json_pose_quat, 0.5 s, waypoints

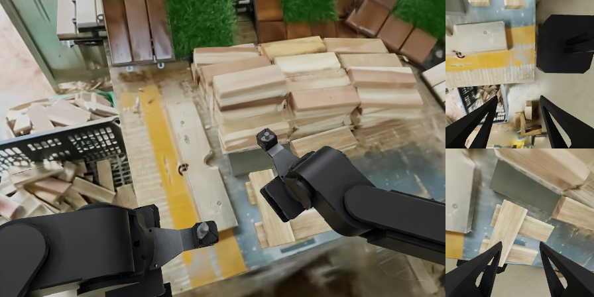R 526 -49 67, 19 -12 -97, 40 -90 19, 65. L 452 207 115, 0 -20 -98, -100 -2 0, 72. Camera 392 173 583, 41 -21 -89, -23 -97 12
{"right": {"position": [0.526, -0.049, 0.067], "rotation": [0.081, 0.970, 0.213, 0.081], "gripper": 0.065}, "left": {"position": [0.452, 0.207, 0.115], "rotation": [0.070, 0.710, -0.698, 0.071], "gripper": 0.072}}

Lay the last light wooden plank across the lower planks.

{"right": {"position": [0.572, -0.124, 0.091], "rotation": [0.062, 0.868, 0.480, 0.115], "gripper": 0.067}, "left": {"position": [0.451, 0.207, 0.116], "rotation": [0.070, 0.709, -0.698, 0.071]}}
